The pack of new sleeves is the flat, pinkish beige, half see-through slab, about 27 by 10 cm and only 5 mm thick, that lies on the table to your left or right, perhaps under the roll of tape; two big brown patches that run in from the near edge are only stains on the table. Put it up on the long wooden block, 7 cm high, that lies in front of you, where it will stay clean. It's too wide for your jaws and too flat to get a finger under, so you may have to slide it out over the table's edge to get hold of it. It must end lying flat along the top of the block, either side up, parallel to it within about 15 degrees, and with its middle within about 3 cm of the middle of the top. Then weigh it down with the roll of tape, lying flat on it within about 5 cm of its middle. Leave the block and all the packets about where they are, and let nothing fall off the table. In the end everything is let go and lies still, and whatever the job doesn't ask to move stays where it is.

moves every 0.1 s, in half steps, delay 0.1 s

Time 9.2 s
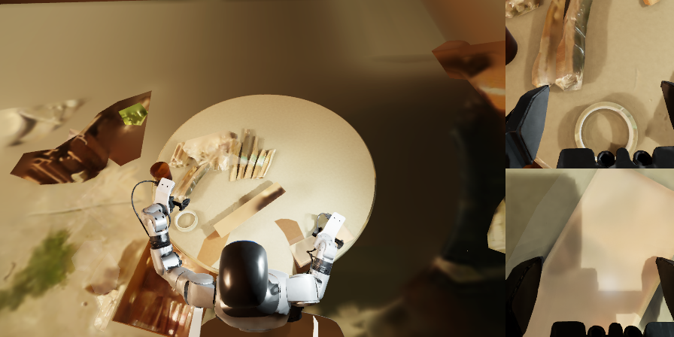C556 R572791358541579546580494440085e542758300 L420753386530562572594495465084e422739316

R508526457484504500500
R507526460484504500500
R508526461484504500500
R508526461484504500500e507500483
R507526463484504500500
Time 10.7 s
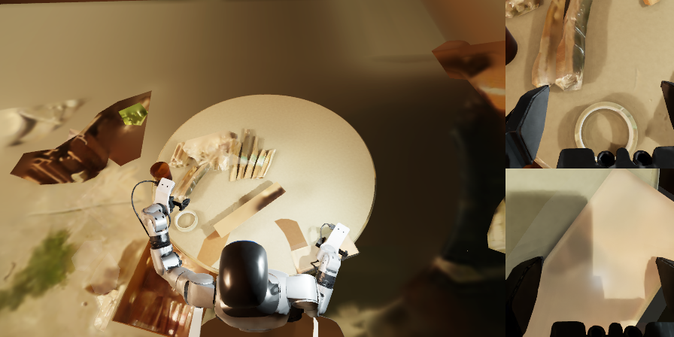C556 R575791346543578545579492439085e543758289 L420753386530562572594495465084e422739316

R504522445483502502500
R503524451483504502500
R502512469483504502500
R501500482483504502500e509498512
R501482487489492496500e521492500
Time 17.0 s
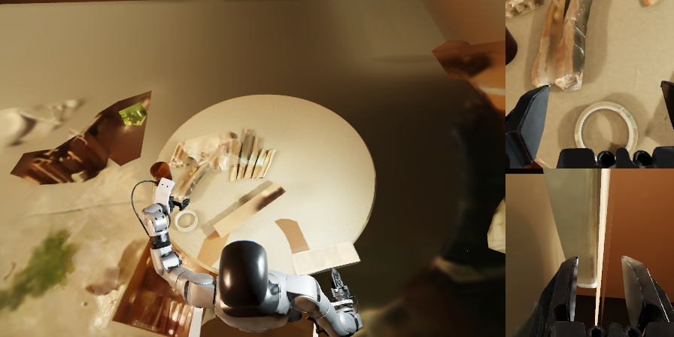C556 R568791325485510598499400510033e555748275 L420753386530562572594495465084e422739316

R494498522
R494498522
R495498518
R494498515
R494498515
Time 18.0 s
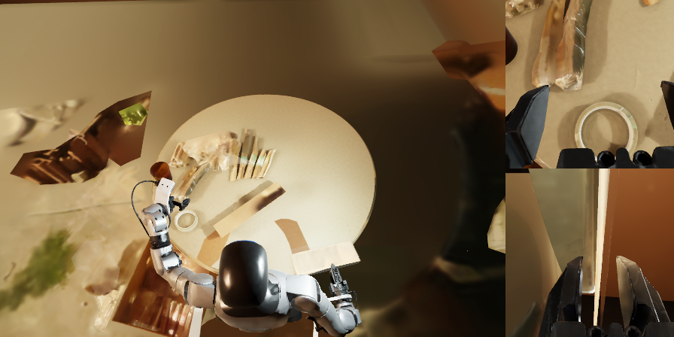C556 R568791329485509598499400509025e555749276 L420753386530562572594495465084e422739316

R494498506
R495500504502498501476
R496500502500498500476
R499500502500498500489
hold
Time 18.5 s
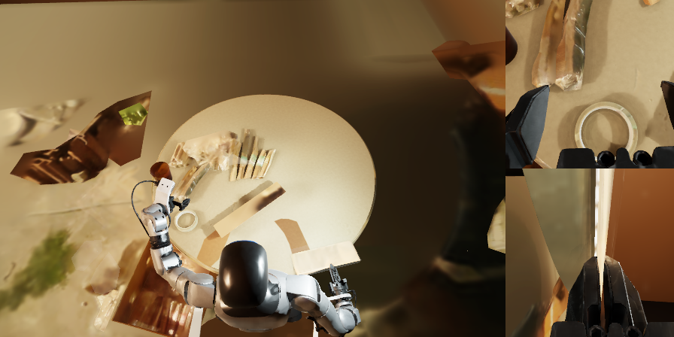C556 R567791330484508598499400508004e555749276 L420753386530562572594495465084e422739316

hold
hold
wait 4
R496480502
R497458505500498500498
R487428518504492500498
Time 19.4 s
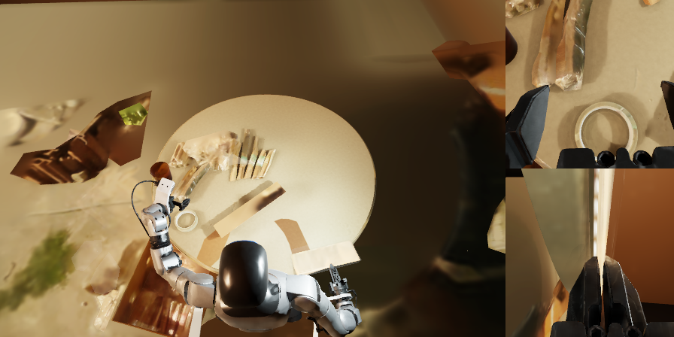C556 R567790329483510598499401510003e556747275 L420753386530562572594495465084e422739316

R483404539511488501498
R467410555515486502498
R453428563514484503498
R452448556511486504498
R452458553508488502498
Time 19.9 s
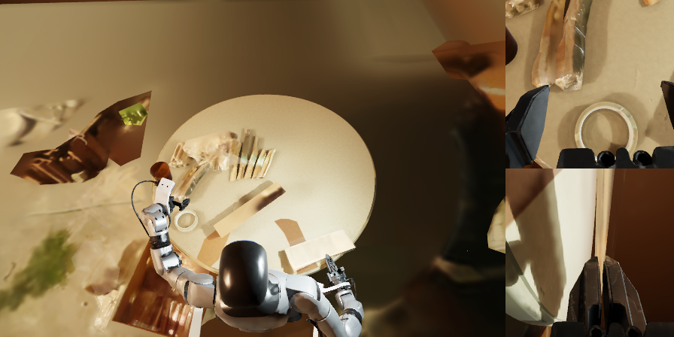C556 R560778337473510596498400510003e557742267 L420753386530562572594495465084e422739316

R448460556511486501498
R441462559511486501498
R438464557510486503498
R438464557508486502498
R439464555507486504498
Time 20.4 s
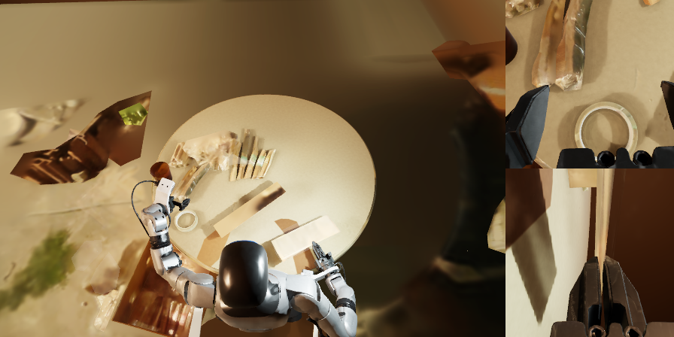C556 R547773348461509592497400508003e557744271 L420753386530562572594495465084e422739316

R437464554507486504498
R437466554509486505498
R438468552509486505498
R435474550507488504498
R431476548507490504498
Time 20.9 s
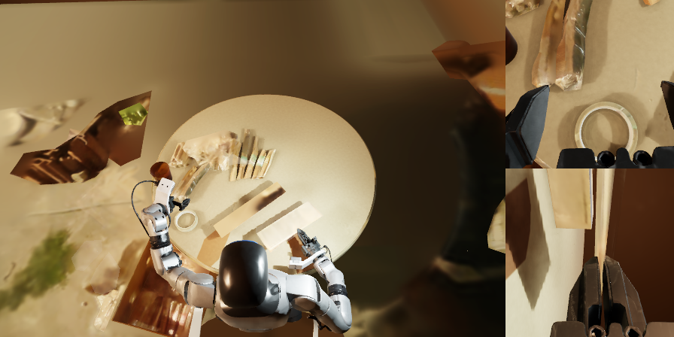C556 R532770360449507586497400507003e556749280 L420753386530562572594495465084e422739316

R439478543509494505498
R438484541508496502498
R433490540509500500498
R439490534509500500498
R440492533507502499498
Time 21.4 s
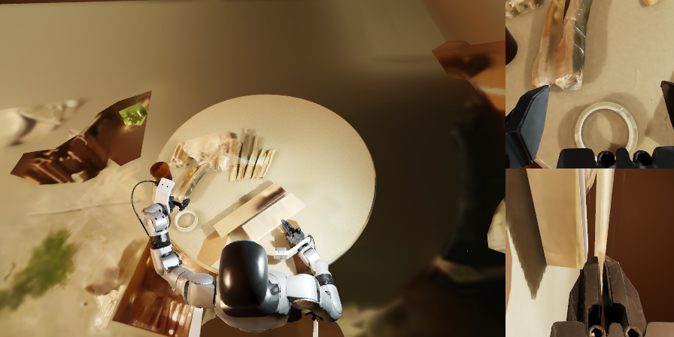C556 R519769368446505584498400505003e552754287 L420753386530562572594495465084e422739316

R441496531507502499498
R441492531508500502498
R464490523506500501498
R469490519506500501498
R469486519508502502498
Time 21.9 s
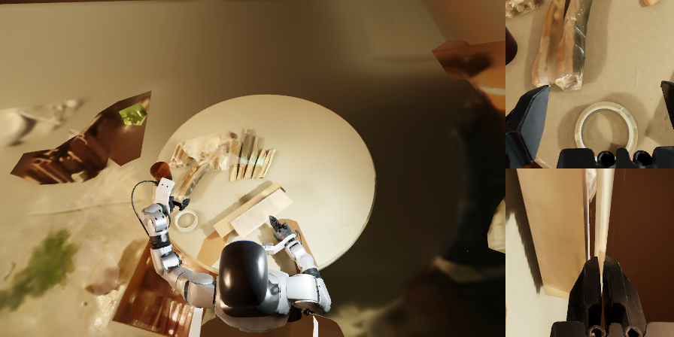C556 R508771373446506584496400504003e545757293 L420753386530562572594495465084e422739316

R467484518508500502498
R474484517508500502498
R478484515508500502498
R480482514509502505498
R481478512509502505498
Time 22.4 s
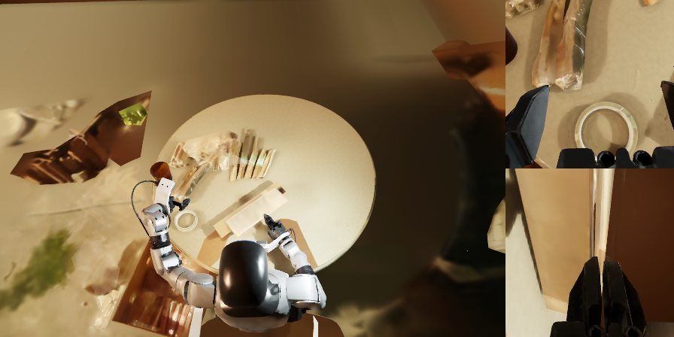C556 R503773375446507584495400504003e542758295 L420753386530562572594495465084e422739316

R480478514509500505498
R480476514510500503498
R481478512510500503498
R488476509509500505498
R489476507509500505498
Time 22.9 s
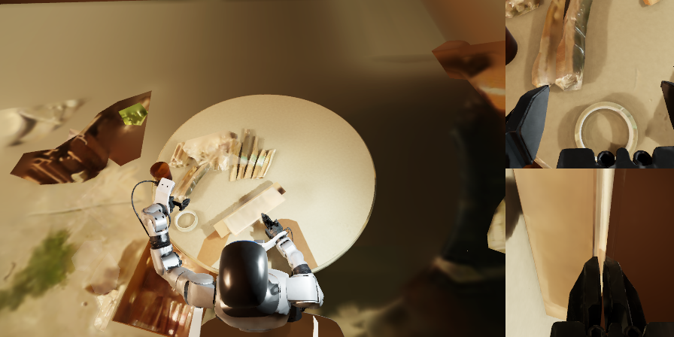C556 R501774376446507584494400504003e540759297 L420753386530562572594495465084e422739316

R492474507509500505498
R492474507509500505498
R492474507509500505498
R492474507509500505498
R494478506507498504498
R498484503
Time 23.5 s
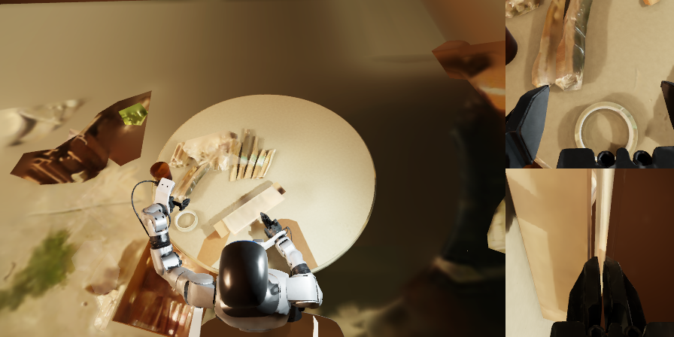C556 R500772377446505584495400502003e540759297 L420753386530562572594495465084e422739316

R497490501
R499494502
hold
hold
hold
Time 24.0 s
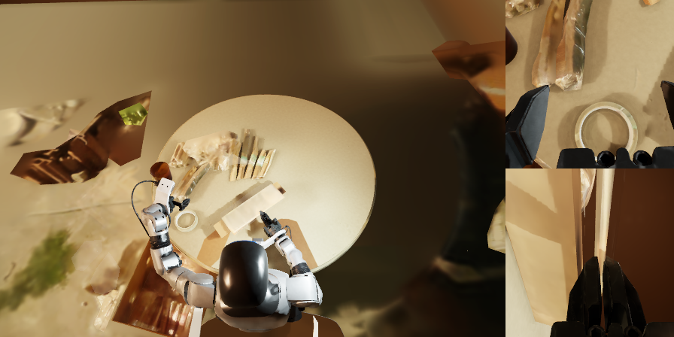C556 R499770377446502584496400500003e540759298 L420753386530562572594495465084e422739316

hold
R501504503
R502510505
R501512507
R502516505
R500516504
R498514503
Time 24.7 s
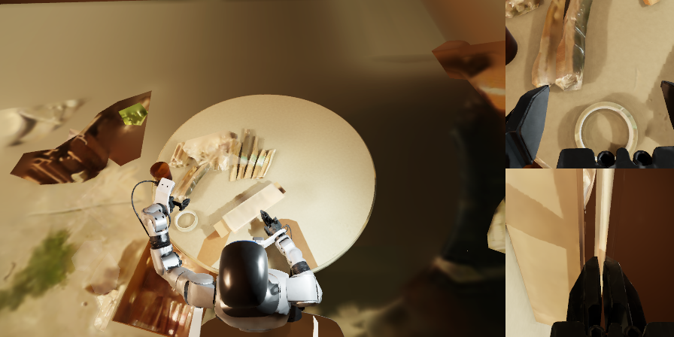C556 R500771379447502585496400500003e539759299 L420753386530562572594495465084e422739316

R497516501
R497518498
R497520498
R497518498
R498514496
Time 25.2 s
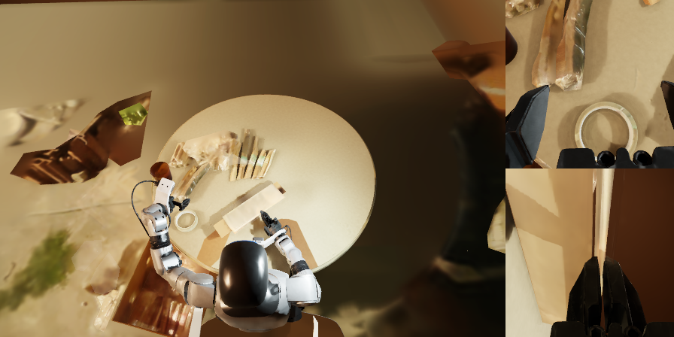C556 R500774379447502585497400500003e539759300 L420753386530562572594495465084e422739316

R498510496
R497508498
R497508498
R497508498
R499506497
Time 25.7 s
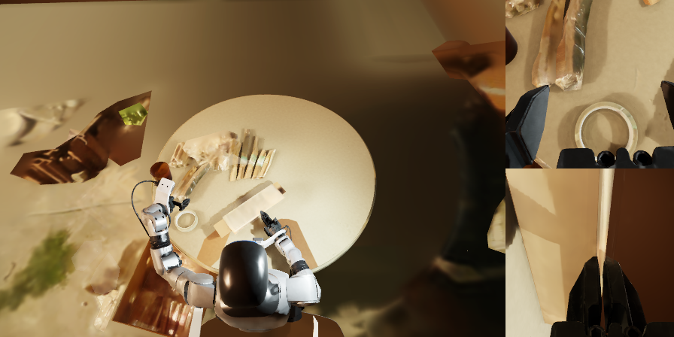C556 R500774379447501585497400500003e539759301 L420753386530562572594495465084e422739316

R499506497
R498506499
R497504498
R499504497
R500500500
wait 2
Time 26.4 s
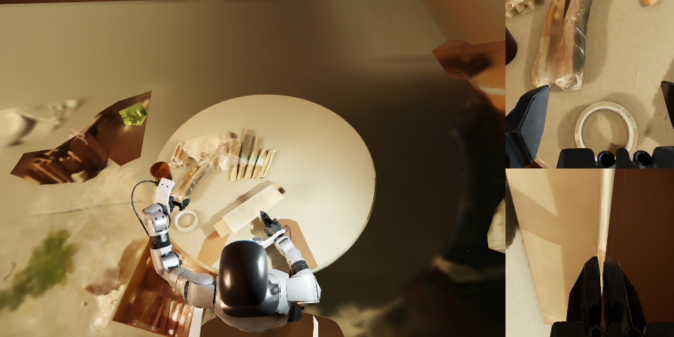C556 R500774379446501584497400500003e539759301 L420753386530562572594495465084e422739316

hold
hold
R500500500500500500522
R501500498502500501522
R500498500502500501515
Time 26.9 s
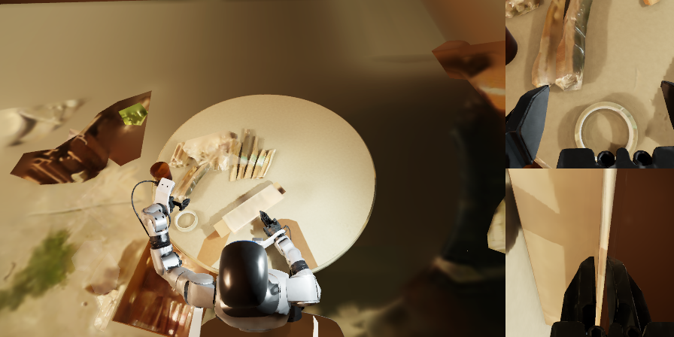C556 R499775379446502584496400500015e539759301 L420753386530562572594495465084e422739316

hold
hold
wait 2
R517500487
R531500474
R539496467
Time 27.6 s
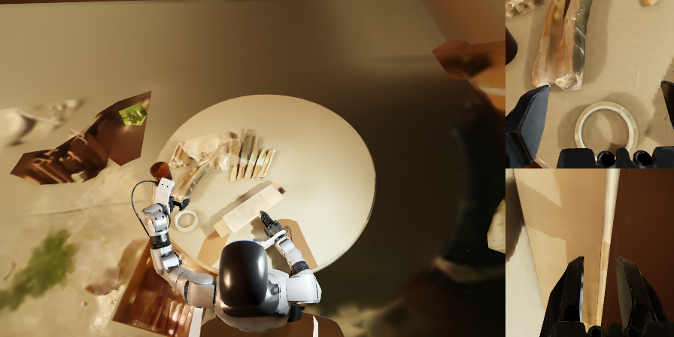C556 R502776377446504584494400501024e541758299 L420753386530562572594495465084e422739316

R537488468
R548482472498500508500 L489528491495494502486
R561478477492502509500 L477554484490488506486
R557476484491502508500 L475558483490488506492
R562474484487502511500 L474554485492488507485
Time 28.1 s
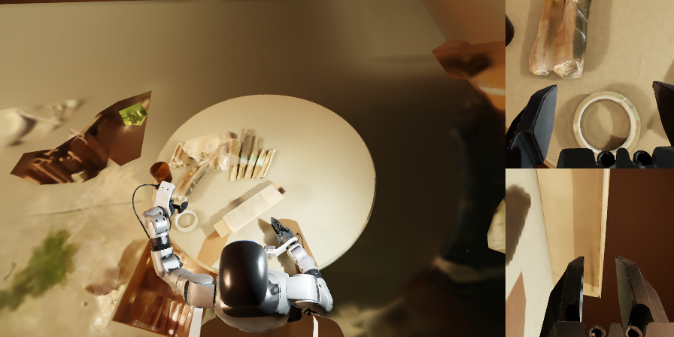C556 R513775370446506584497400505024e548756292 L418760383526567570595494470071e422742314

R566472485484502512500 L472554484492488507485
R572474486484502512500 L471558482490486506491
R548476493491502508500 L479536488494490503500
R540480495491502508500 L482530492495492504486
R538482494492504507500 L483530493495494504486
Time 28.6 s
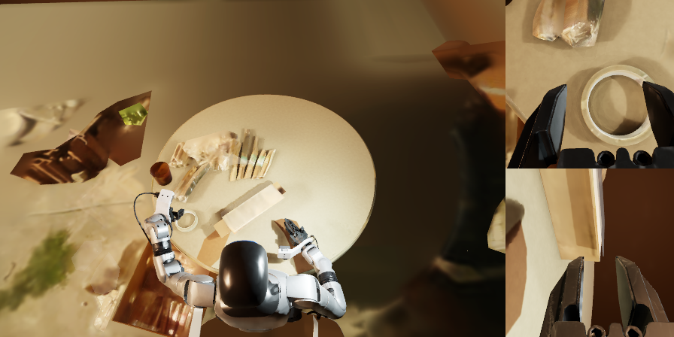C556 R524771368446511584502401514024e556751288 L414770380519571568597496477054e423745312

R541484493492504507500 L484532491494494503492
R535486495494502506500 L486526492495494504500
R530488496495502504500 L488522493496494502500
R529492498495504504500 L490518494496496502500
R526492499496504502500 L490516494
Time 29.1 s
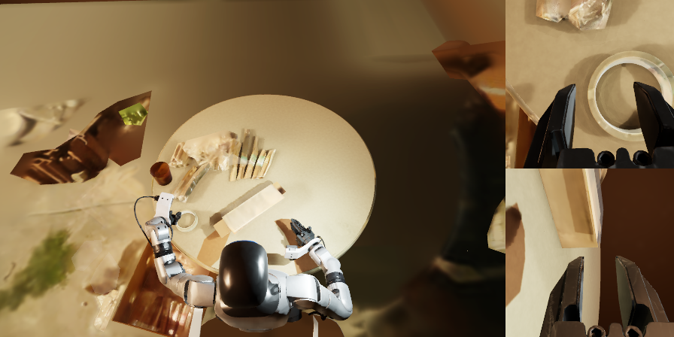C556 R530769366446513583505402519024e559748287 L412775379516574566598497481043e424747311

R526494499496504502500 L491516495496496502500
R526494499495504502500 L491514495
R526496499495504502500 L491514495
R522494498 L494512494498498503500
R516496500 L495508497
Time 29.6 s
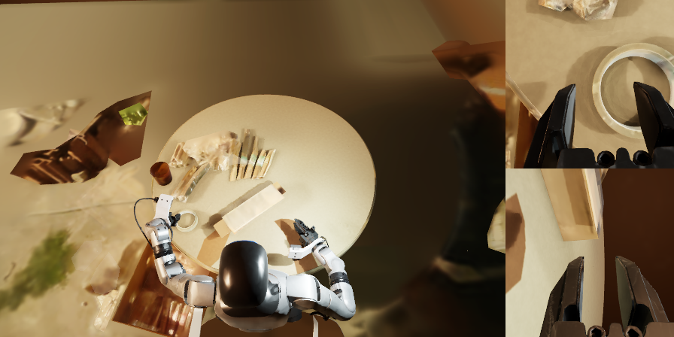C556 R533768366446515583506403522024e561746287 L410778378514575565598497483043e424747310

R513496501 L497502498
R512496502
R513496501
R513496501
R509498500
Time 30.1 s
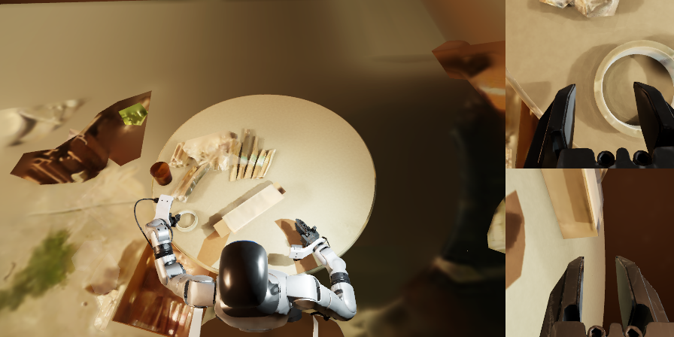C556 R534768366446515583507403522024e561746286 L410778378513575565598498483043e424747310

R504500500
hold
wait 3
L501520510500500500493
L501536514499500497493
L501542519
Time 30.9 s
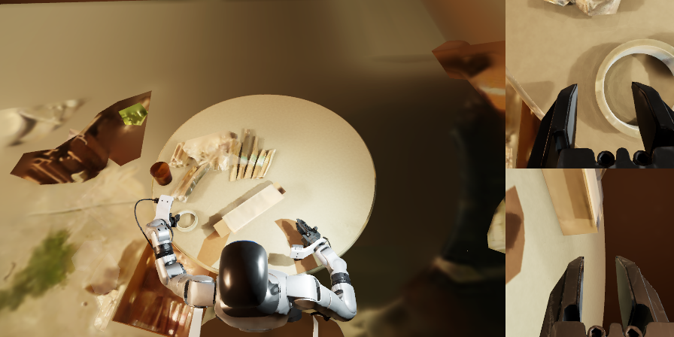C556 R535768366447516583507403522024e561746286 L410781379513575564599497483037e425748311

L501530514
L503524511
L502522508
L502518508
L502516508
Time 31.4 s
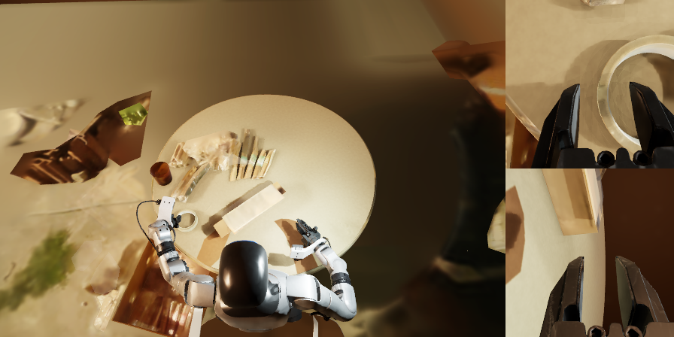C556 R535768365447516583507403522024e561746286 L410787380513576564599497484037e427748313

L505516507
L505514507
L505510507
L503506506
L503506506
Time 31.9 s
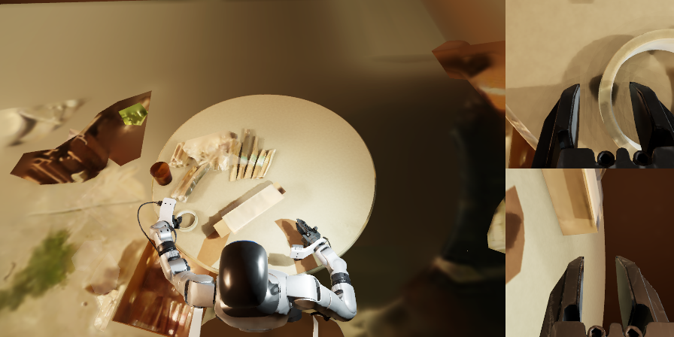C556 R535768366447516584507403522024e561746286 L410791381513576564599497484037e427748314

L504502505502500501464
L506500506502500501464
L506496506502502501478
L502498504500502500489
L502498504500502500489
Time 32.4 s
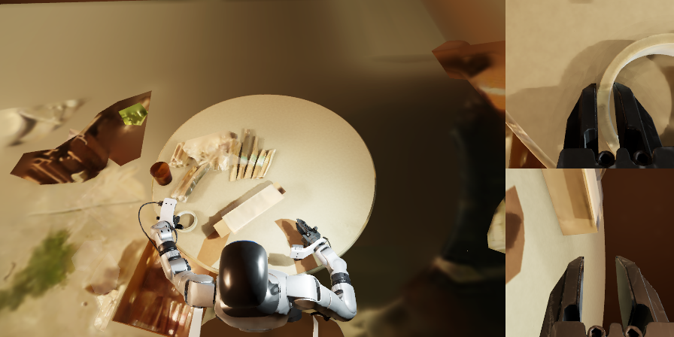C556 R535768366447516584507403522024e561746286 L410791381512576564599498484012e428748314

L502498504500502500489
hold
hold
hold
hold
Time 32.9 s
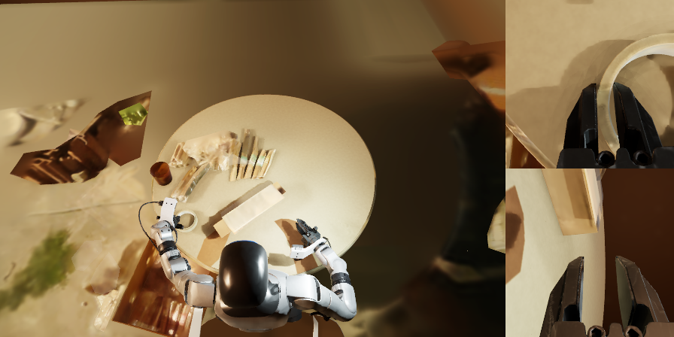C556 R535768366447516584507403522024e561746286 L410791381512576564599498484012e428748314

L500460500501504498490
L500422500503508499490
L499392502502510501490
L503392499500510500490
L514400499498512499490
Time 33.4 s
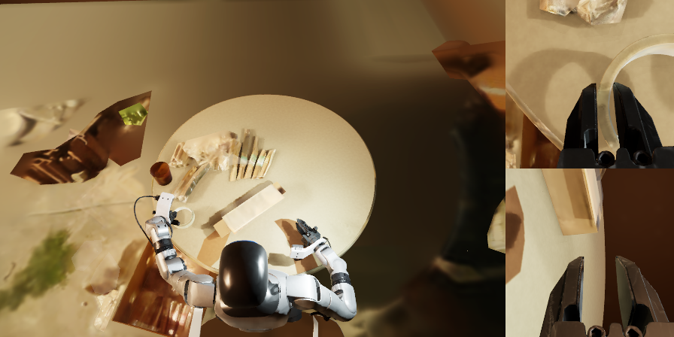C556 R535768366447516584507403522024e561746286 L409776382515575564598499478012e424744314

L519408499499512497490
L546440503499512497490
L567468508499510497490
L571486508500510500490
L572492511500510500490
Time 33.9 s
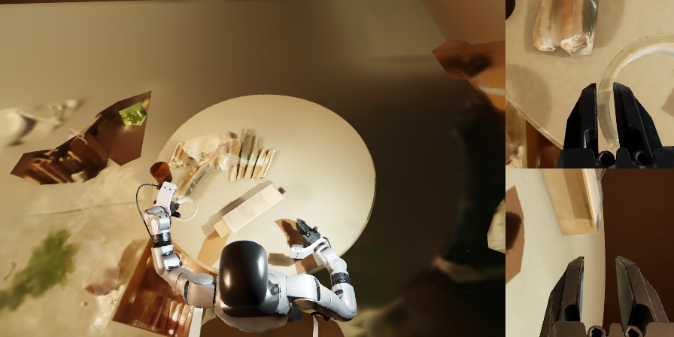C556 R535768366447516584507403522024e561746286 L418764383521576562595498469012e423740317

L576496511500508500490
L580498513501508498490
L553498507
L552498509502506501490
L560498511502506501490
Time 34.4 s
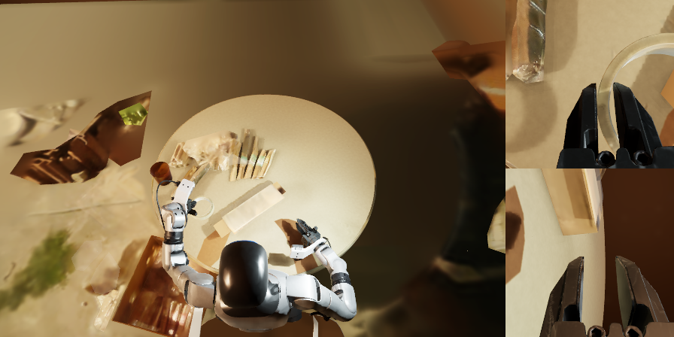C556 R535768366447516584507403522024e561746286 L434763385527575560593497462012e427742320

L582500514500510500490
L552500509
L551498508501504503490
L560500511502506501490
L580498513503508499490
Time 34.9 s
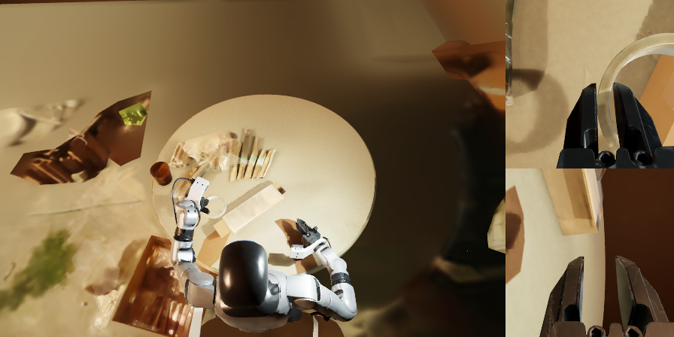C556 R535768366447516584507403522024e561746286 L449763387531575558589497455012e434744325

L550498510
L551498508501504503490
L562498512501506503490
L583498515500510500490
L550502510
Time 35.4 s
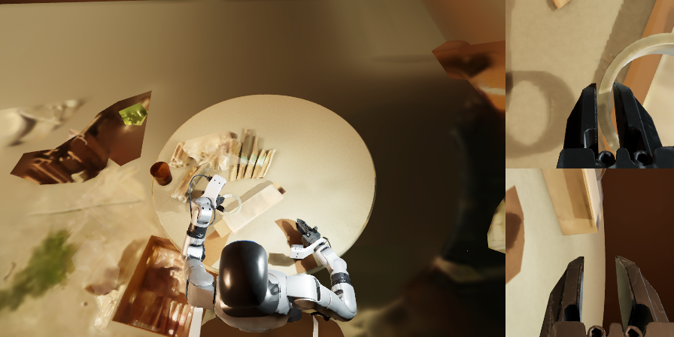C556 R535768366447516584507403522024e561746286 L463763389535575556587498450012e441744328

L552502509500504500490
L560500511500506500490
L575500513500508500490
L551500511501506503490
L543508508
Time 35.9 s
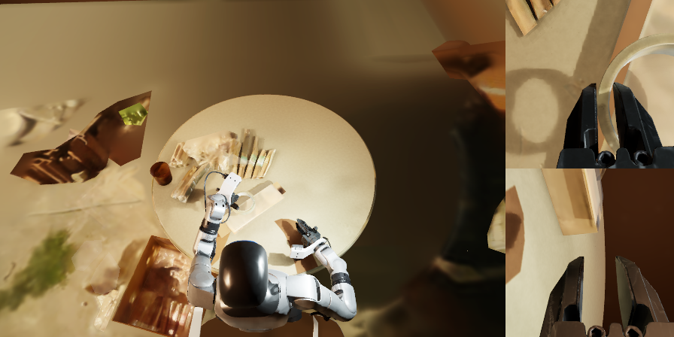C556 R535768366447516584507403522024e561746286 L477764391538575554584497445012e450743332

L536512509502504501490
L537510507
L519512506
L510516506
L507518504
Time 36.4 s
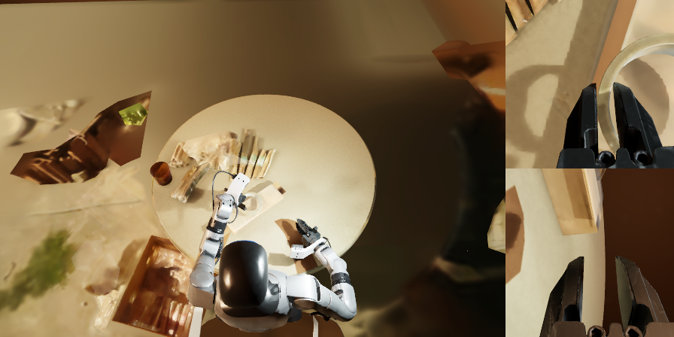C556 R535768366447516584507403522024e561746286 L483767392539576553582498443012e455744332

L506514501
L506510501
L506512501
L507516499e517510494
L509516500e518510492
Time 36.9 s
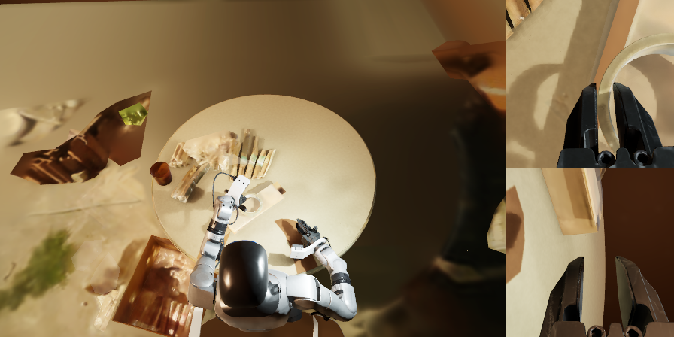C556 R535768366447516584507403522024e561746286 L482770392538576553583498444012e456746331

L506512501
L503504502
L505502498
L508500498
L507500499
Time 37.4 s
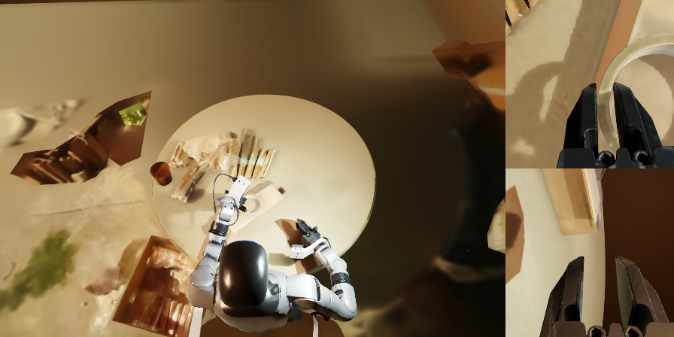C556 R535768366447516584507403522024e561746286 L483772393538575554583498444012e457747330

L507498499
L505498498
hold
hold
hold
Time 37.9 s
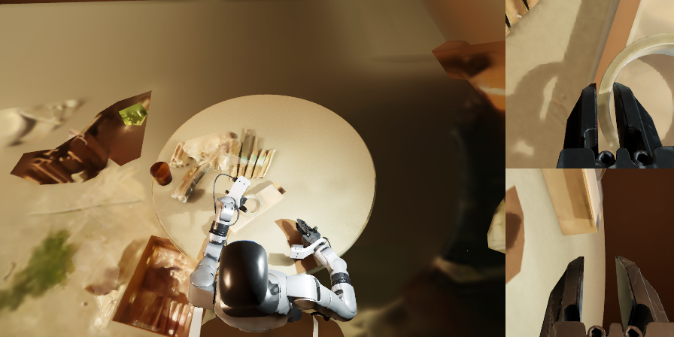C556 R535768366447516584507403522024e561746286 L483772393538575554583498444012e458747330

hold
L500502500499500502521
L500502500499500502521
L500502500500500500516
hold
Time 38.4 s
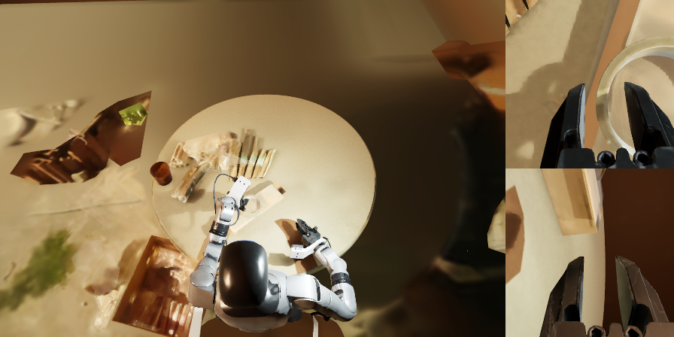C556 R535768366447516584507403522024e561746286 L483772393538575554583498444030e458747330

hold
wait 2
L498472496
L494442490
L471426482506496497500
L446430478513492493500
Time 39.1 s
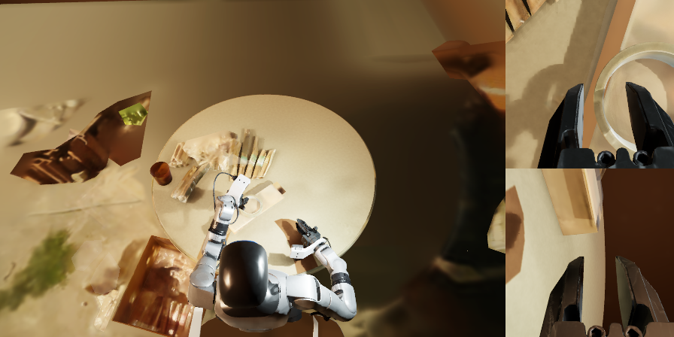C556 R535768366447516584507403522024e561746286 L482767392539575554583498444031e456746330

L438448479514490492500
L454464483512492491500
L466476487509494492500
L468480491508494493500
L473484494507494495500
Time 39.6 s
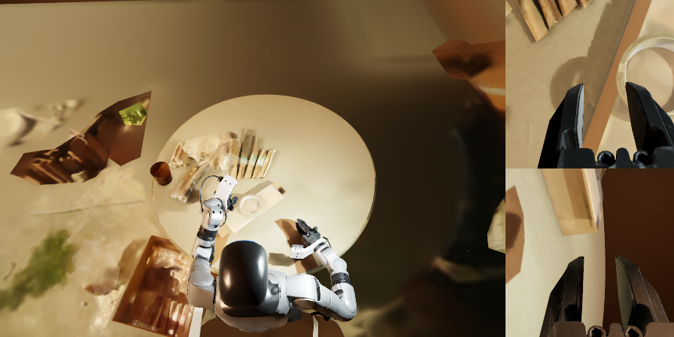C556 R535768366447516584507403522024e561746286 L472758388539568562585499448031e448747329

L478488494505494496500
L479492497503494495500
L476492498504494498500
L476494498504494498500
L477492496504494498500
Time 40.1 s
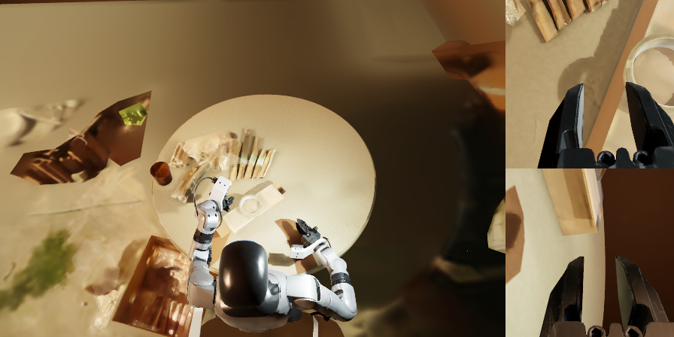C556 R535768366447516584507403522024e561746286 L469755387539564566587498450031e446748327

L480494498
L485496498
L489500499
L491502500
L493502501
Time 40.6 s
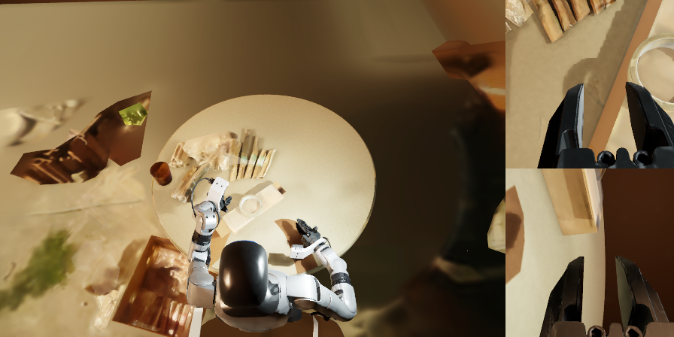C556 R535768366447516584507403522024e561746286 L467754387539563568587499451031e445748326

L495502502
L496502500
L496502500
hold
hold
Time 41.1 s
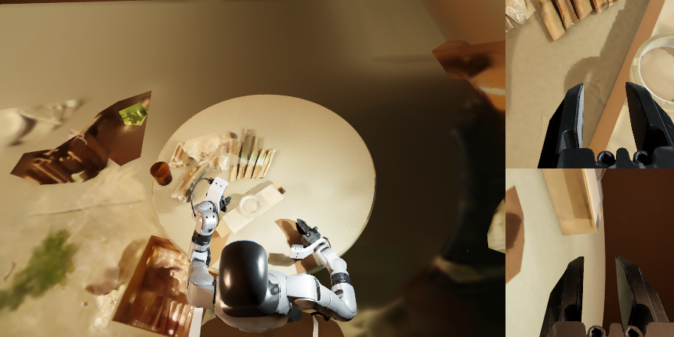C556 R535768366447516584507403522024e561746286 L467754387539563568588498452031e445748326

hold
hold
hold
hold
hold
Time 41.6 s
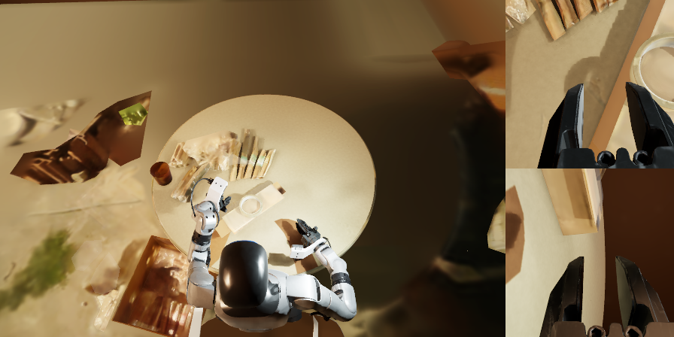C556 R535768366447516584507403522024e561746286 L466754387538563568588498452032e445748326

hold
hold
hold
hold
hold
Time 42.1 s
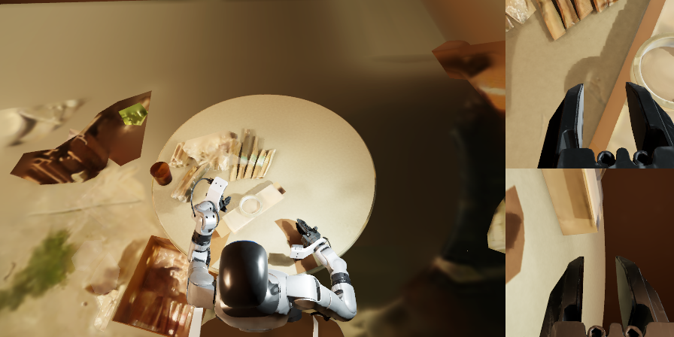C556 R535768366447516584507403522024e561746286 L466754387538563568588498452032e445748326

hold
hold
hold
hold
hold
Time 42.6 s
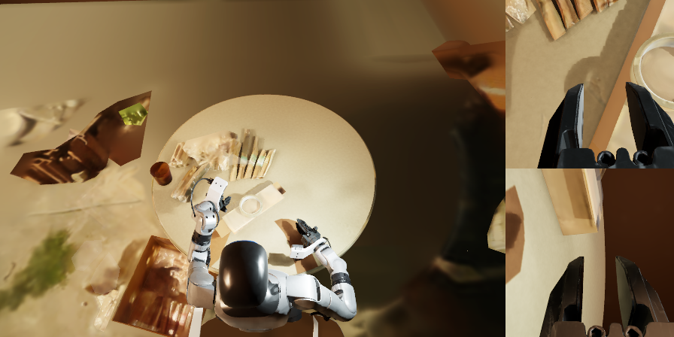C556 R535768366447516584507403522024e561746286 L466754387538563568588498452032e445748326

done
